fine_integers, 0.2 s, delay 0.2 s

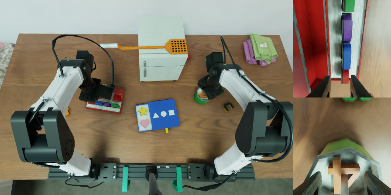R 363 -271 68, 10 -17 -98, -86 -50 0, 45. L 321 257 100, -3 0 -100, -99 16 3, 22. Camera 67 33 794, 34 -1 -94, 0 -100 1
36344,-27068,6838,26297,-15122,2583,4507,32089,25688,10028,20263,-23728,-361,2211

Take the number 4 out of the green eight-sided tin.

35753,-26871,6248,26264,-14926,2471,4502,31985,25597,11231,20357,-23841,10,2164
